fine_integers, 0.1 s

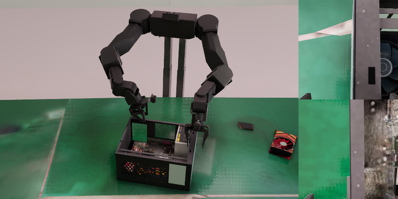R 571 -33 189, -4 41 -91, 100 2 -3, 55. L 727 241 197, 56 3 -83, 5 -100 0, 61. Camera 1902 313 1234, -80 -19 -56, -23 97 0
57104,-3290,18914,-19586,-19835,-3899,5452,72712,24086,19702,-29852,-704,-9188,6081

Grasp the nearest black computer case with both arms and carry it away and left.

57349,-4634,24089,-19565,-20128,-4155,5530,71071,23427,24049,-29857,-370,-9644,6190
